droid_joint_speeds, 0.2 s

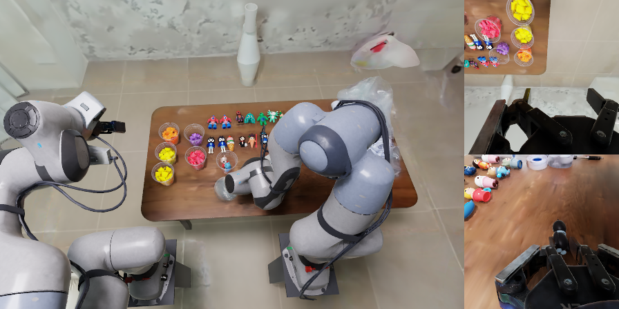R joints -2 19 37 -156 -71 113 -6, 300 -280 17, 24 -78 -58, -96 -29 0, 30. L joints 4 -62 7 -159 1 126 9, 353 362 394, 50 -2 -87, 0 100 -2, 88. Camera -117 -1 1090, 46 -3 -89, -6 -100 0

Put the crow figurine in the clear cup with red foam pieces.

[0.00, -0.01, -0.01, 0.00, 0.00, 0.00, -0.01, 1.00, 0.00, 0.00, 0.00, 0.00, 0.00, 0.00, 0.00, 0.00]
